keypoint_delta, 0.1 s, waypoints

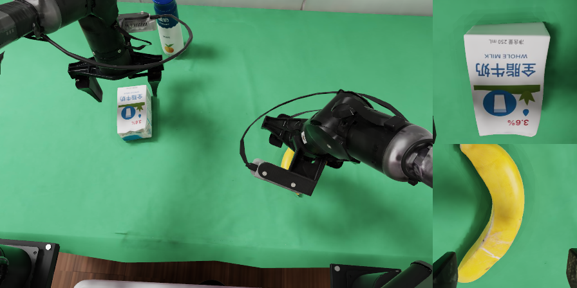R 155 598 228, 3 97 25, -93 -6 36, 74. L -174 603 343, 3 99 -15, 99 -1 10, 100. Camera 695, 0 93 36, 100 0 0

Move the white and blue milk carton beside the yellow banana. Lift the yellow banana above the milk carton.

R499507499494500502507501499 L500510496494500501505499502
